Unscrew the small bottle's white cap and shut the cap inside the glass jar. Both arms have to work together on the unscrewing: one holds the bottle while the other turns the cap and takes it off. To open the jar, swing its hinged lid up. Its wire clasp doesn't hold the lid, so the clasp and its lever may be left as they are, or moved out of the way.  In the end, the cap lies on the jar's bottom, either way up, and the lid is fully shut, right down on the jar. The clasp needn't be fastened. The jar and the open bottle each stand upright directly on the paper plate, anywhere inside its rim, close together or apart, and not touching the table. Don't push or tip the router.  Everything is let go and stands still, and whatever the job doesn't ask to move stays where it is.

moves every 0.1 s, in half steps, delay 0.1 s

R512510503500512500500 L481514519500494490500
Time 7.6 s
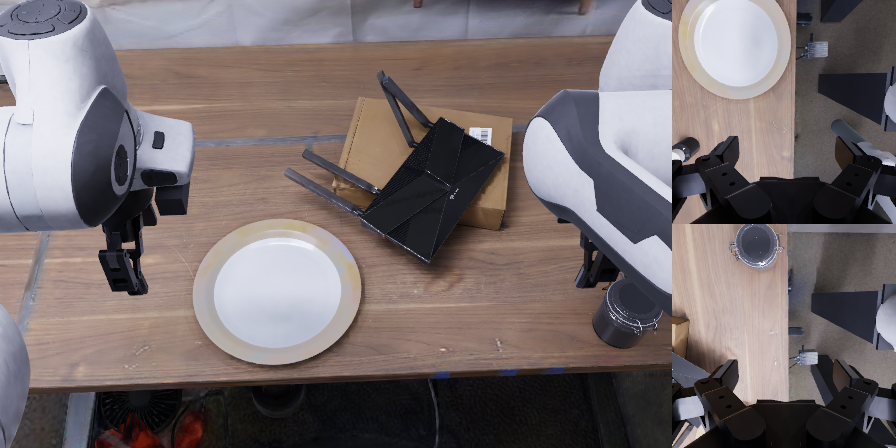C555 R568675362500600494503494400085e573587247 L445672359501600500503500400085e447587241

R524520503502524498500 L462528536501488480500
R532528505502532498500 L452538548501486474500
R538538506502538498500 L441550557499484468500
R540544506500540498500 L439554565500484466500
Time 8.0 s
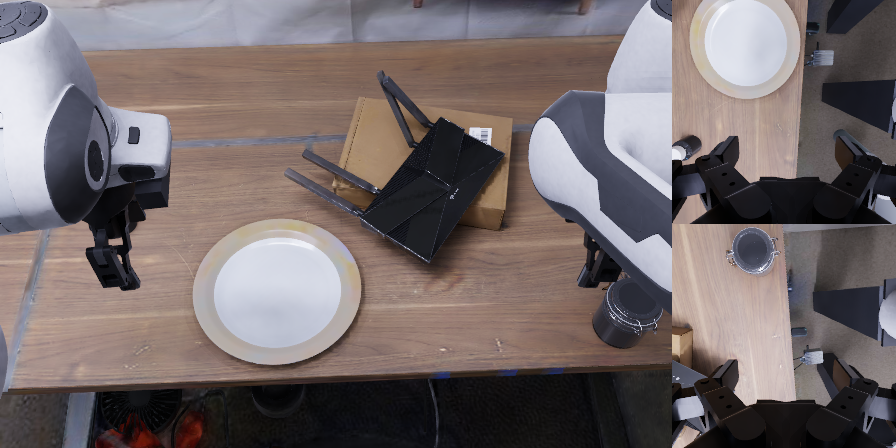C555 R572676362499600496491496400085e572587247 L439675363511599502510501401085e446585246

R538544506500538498500 L443550565499486468500
R538544506500540498500 L441552569501486468500
R540544506502542498500 L439552571503486468500
R538542506502540498500 L441550567503486470500
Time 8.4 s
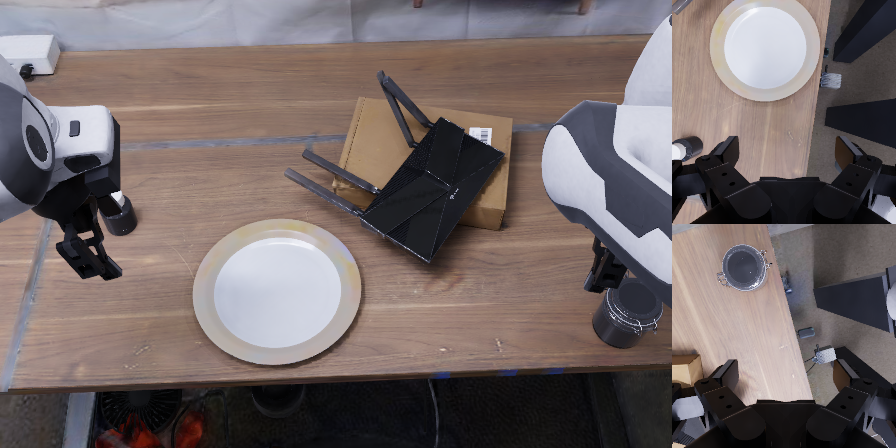C555 R576680363499600496475496403085e570586249 L432680370525597505518500402085e443581256

R538544504500540498500 L439552569503486470500
R538544504500540498500 L439552571505486470500
R536542506500538498500 L443550571505488472500
R536544506500540498500 L441554573507488474500
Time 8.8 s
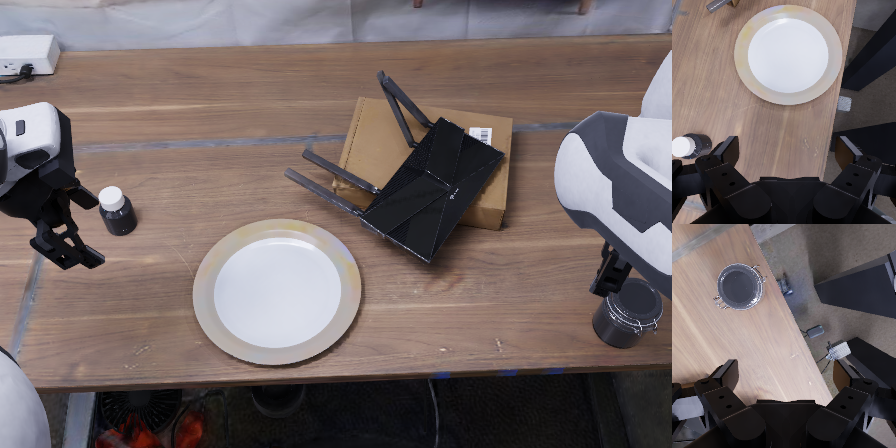C555 R582685364499600498455497411085e568585252 L422687379541590512528500404085e439579272

R538544506500542498500 L439556575507486472500
R536544506500540498500 L441554571507488474500
R536544506500540498500 L439556569507488472500
R536544506500540498500 L437556569507488472500
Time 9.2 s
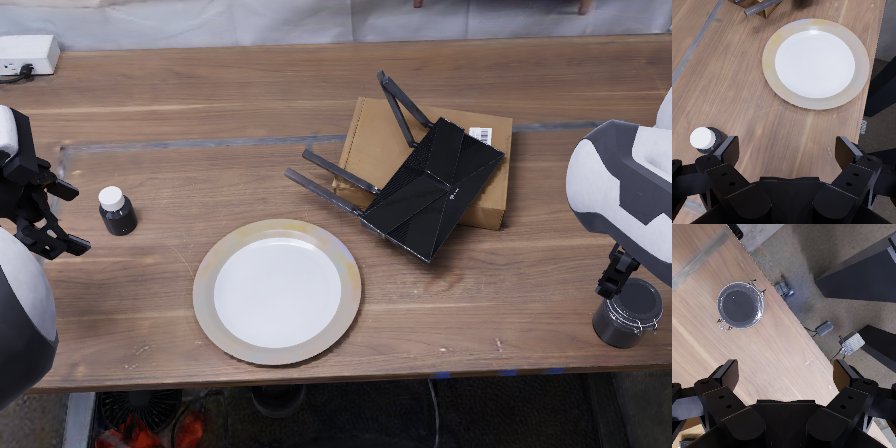C555 R588690365499600499439498421085e567583256 L414693388552583521537500407085e436580288

R534542506500540498500 L439554567509490472500
R536544504500540500500 L435556567509488472500
R536546506500542500500 L433558569511488472500
R534544504500540500500 L435556565511488474500
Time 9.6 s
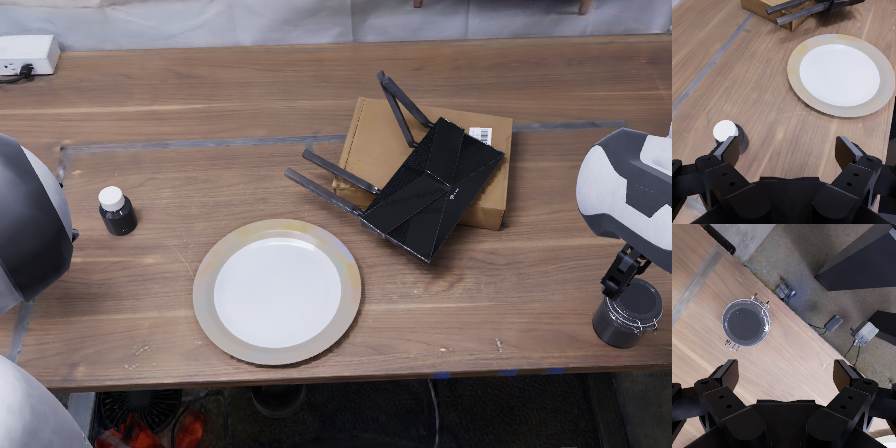C555 R593694366499600500425499434085e566582261 L406699397561573530545500411085e433585304

R534546506498540500500 L433558567513488473500
R534546506498542500500 L433560569515488473500
R532544505498540500500 L439556565515490475500
R536546508498542500500 L451570562517488473500
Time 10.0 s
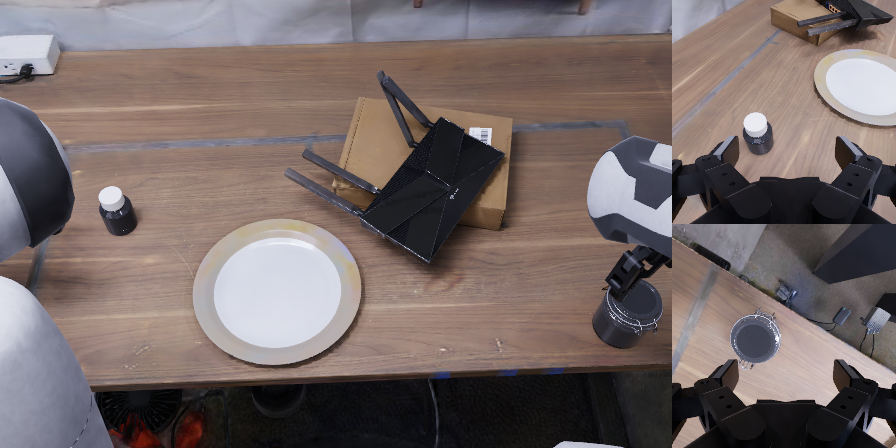C555 R599699367499600500414499449085e566580266 L397705405567562541552500415085e428593317

R536546508498542500500 L465576558517488471500
R532542507498538500500 L478574549517488475500
R528536509498534502500 L490572538515492479500
R522530509500528502500 L499562528515494483500
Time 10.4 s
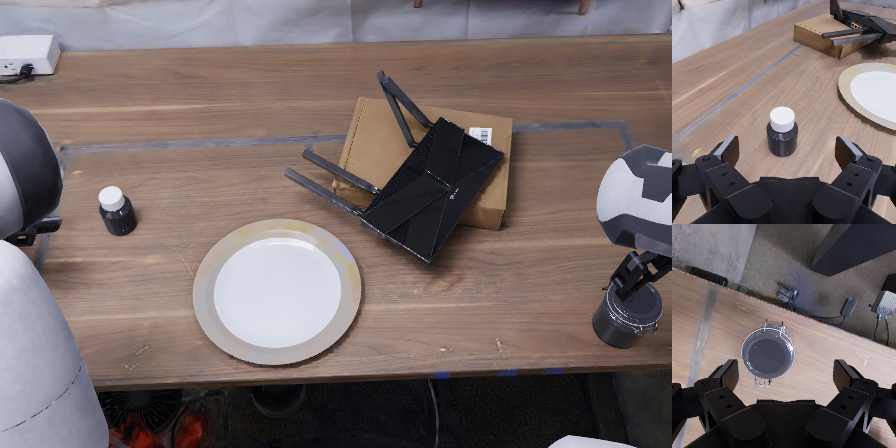C555 R604704367499600500406499466085e567579272 L393714412570551550559499419085e421601327

R518524511500524502500 L503550524513494485500
R516522511500520500500 L503540520511496488500
R512518509500518502500 L503532516510496490500
R510516508498516502500 L503526514510496490500
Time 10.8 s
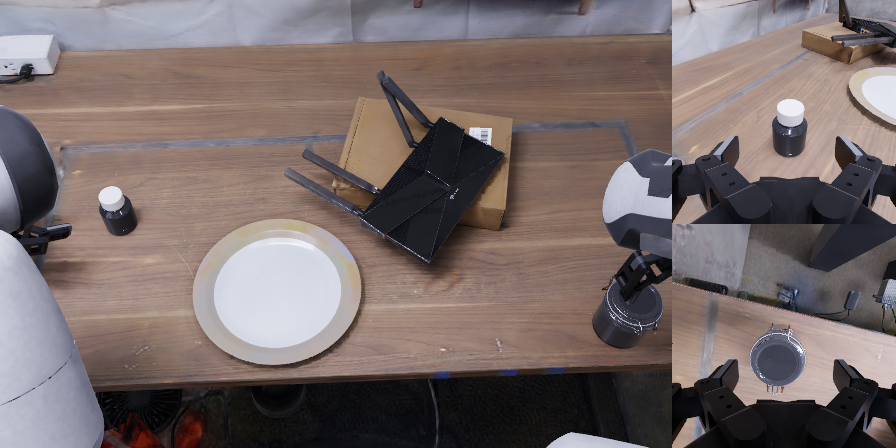C555 R606707367499600500403499474085e568579275 L394721414571544554561498421085e418607331

R508516508498514502500 L501524512510496492500
R508516508500512502500 L502524510508498492500
R508516508500512500500 L502526508508498492500
R506516506500512500500 L502522508508498492500
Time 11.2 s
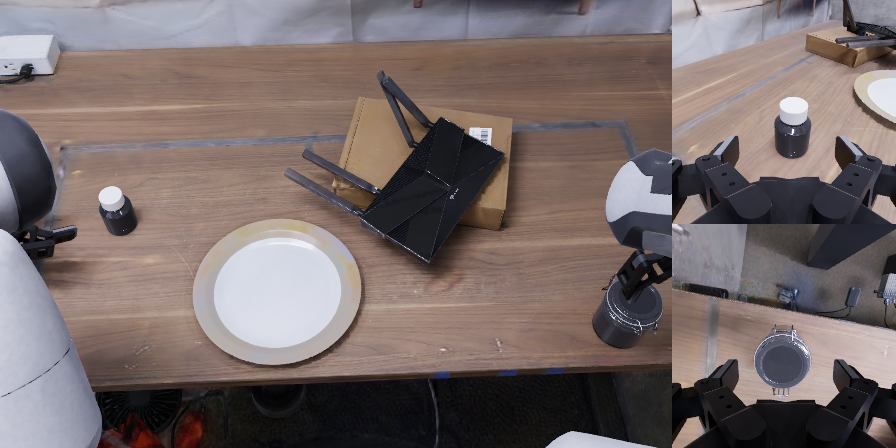C555 R607707368499600500402499478085e569579277 L395723415571541557563499422085e417609332

R504514506500508502500 L500518508506498494500
R502510506500506502500 L500514508506500496500
R502510506 L498510506
R502508506 L498506506
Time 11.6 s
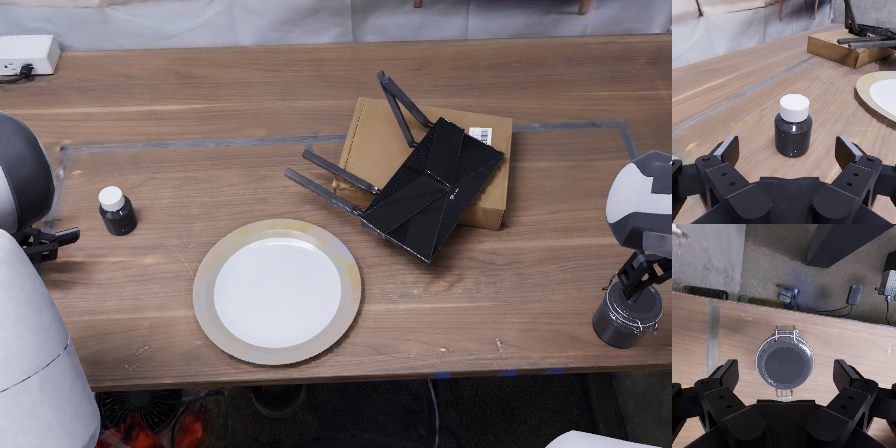C555 R608708368499600500402499481085e569579278 L395725415572539558563498423085e416610333

R502508506 L498506506
R500508504 L498506506
R500506504 L500508504
R500504502 L500508502
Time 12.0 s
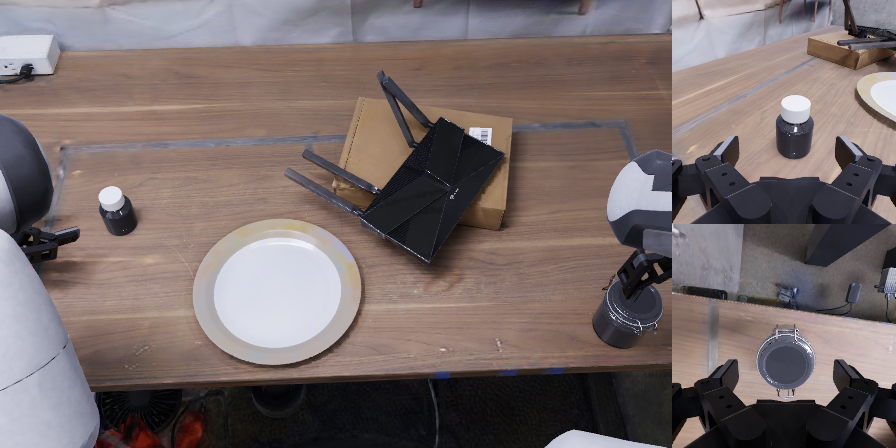C555 R608709368498600500402499482085e570579279 L395725415572538558563499422085e415611333

L500506502
hold
hold
L500496500
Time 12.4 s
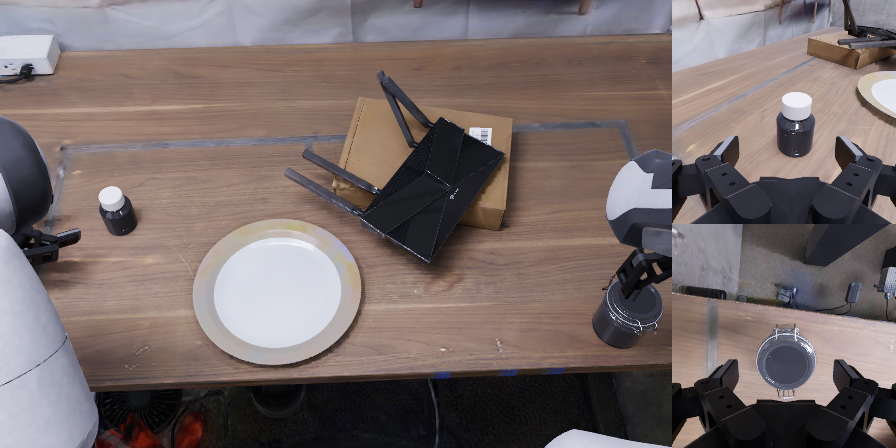C555 R608709369498600500402498483085e570579280 L395726416572537558563500422085e415612334

L500496500
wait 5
R500526490 L514506503
R501556482500498500500 L528512507
R501580480 L540520510
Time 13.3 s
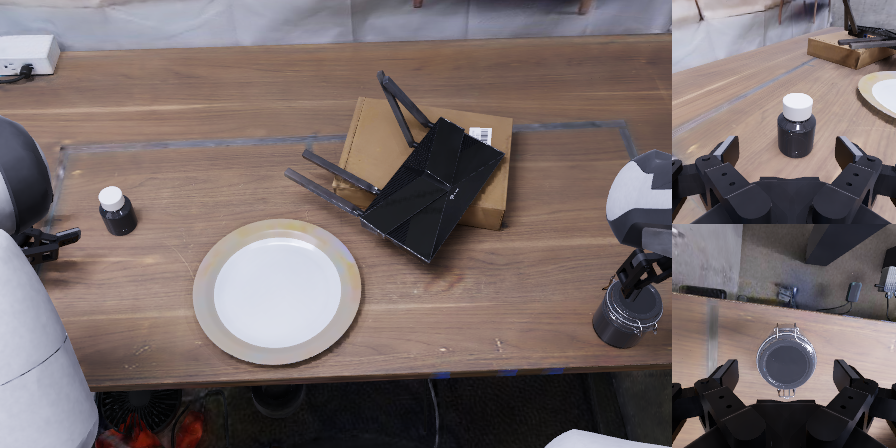C555 R608710369499600501402499483085e570579281 L395726416572537558563500422085e415612334

R499596478498496500500 L546528512
R501596486 L546536510
R502592492496494500500 L544538510
R504568496496494500500 L532534505
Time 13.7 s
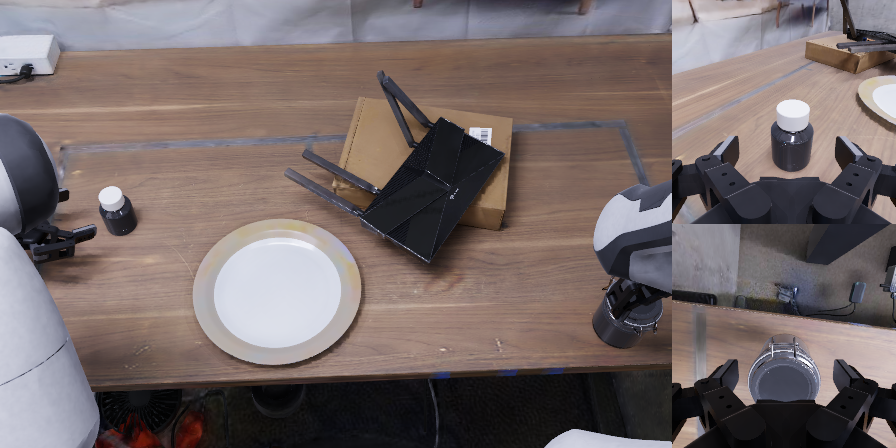C555 R608721366499600501401499483085e574579288 L401727419573535558562499422085e416613335

R504554506 L528530509498498506500
R503546514 L527528513498498506500
R503530516 L520524511498498506500
R501526522 L522524511
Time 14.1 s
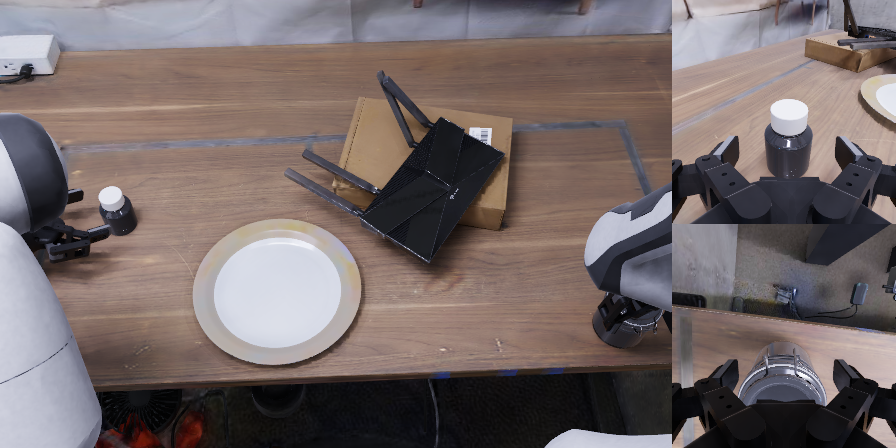C555 R607729366498600500401498483085e578580297 L405730421573535558562499422085e417614336

R501520524 L522526511
R499518526 L520526511
R499516520 L516524509
R499516520 L514522509
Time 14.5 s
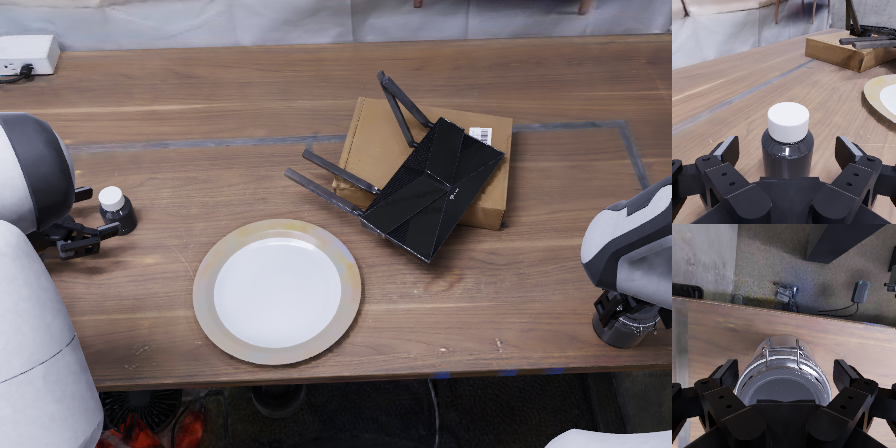C555 R607731370498600500402498482085e579581301 L408731423573536558563499422085e418614337

R499516518 L514522509
R499516520 L514522511
R497516522 L516524511
R497514520 L512524511
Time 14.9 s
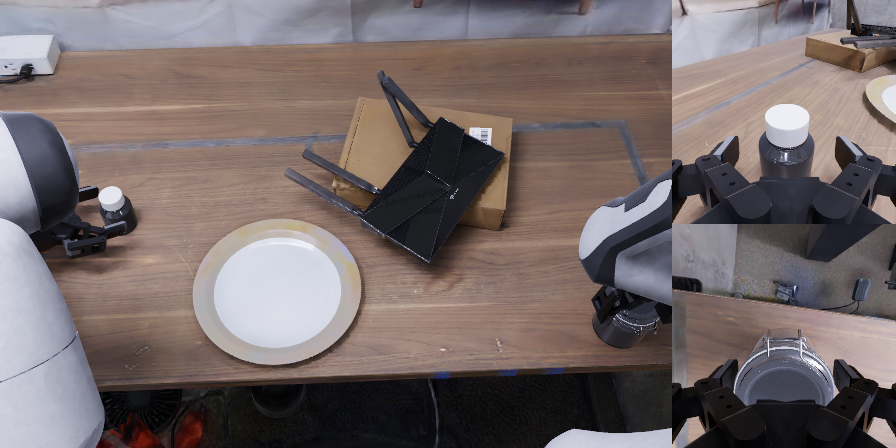C555 R607732372498600500402498482085e580582303 L410732424573536558563499422085e419614338

R497512514 L508522508
R498510510 L504520504
R498510506 L500518504
R498508504 L500516504
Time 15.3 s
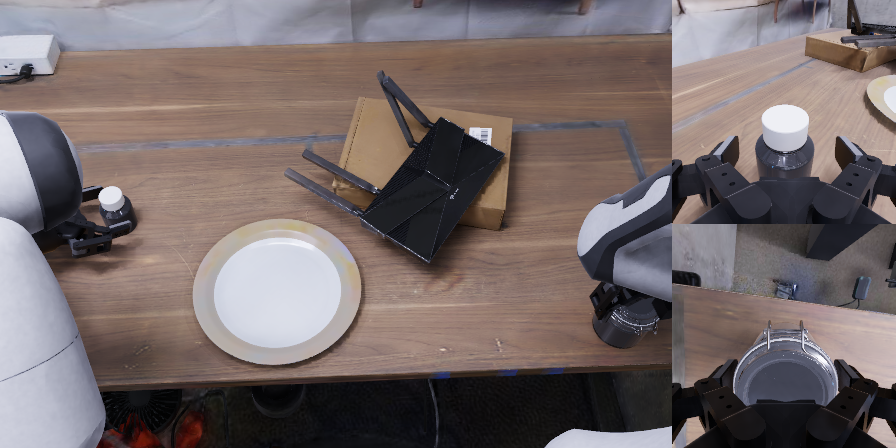C555 R607732373498600500402498482085e581582305 L411733424573536558563499422085e419615338

R498508504 L500514504
R498508504 L502510502
R500506504 L500506502
R502504502
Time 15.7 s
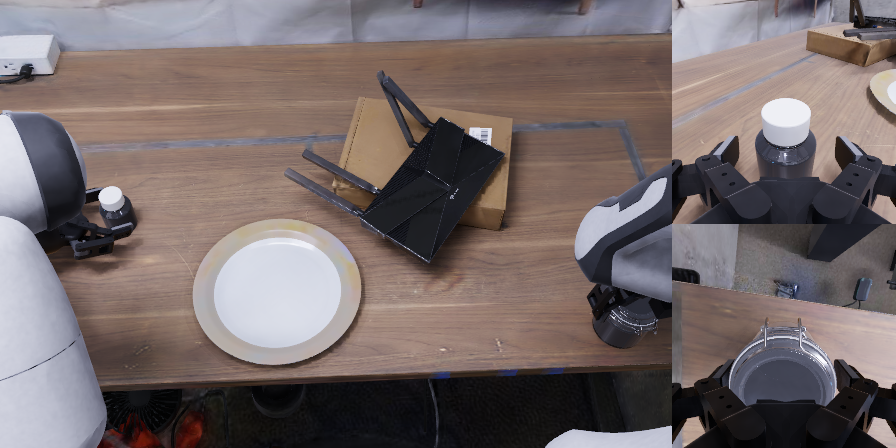C555 R606733373499600500402499481085e581582305 L412735425572538558563500422085e420615339

R504500500
R504498498
R502498498
hold
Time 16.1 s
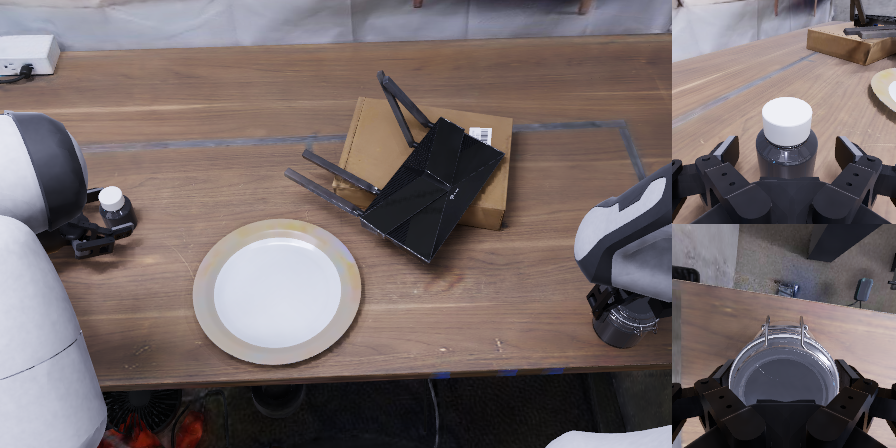C555 R607734374499600499402499481085e581583306 L411735425572538558563500422085e420615339

hold
hold
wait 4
R500498498502500500460 L502498500500500498460
R500498498502500500460 L502498500500500498460
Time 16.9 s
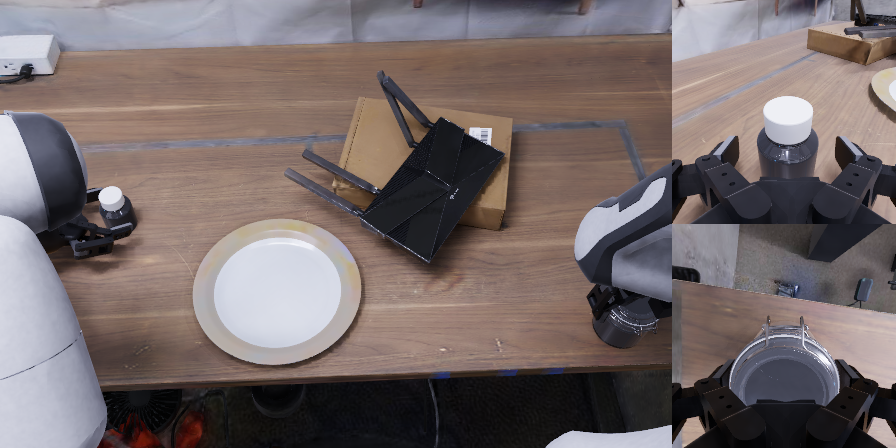C555 R607734374499600499402499481082e581583306 L411735425572538558563500422082e420615339

R500498498500500500460 L502498500500500498460
R500498496500500500460 L502498500500500498460
R500498496500500500460 L502498500500500498460
R500498496500500500460 L502498500500500498460
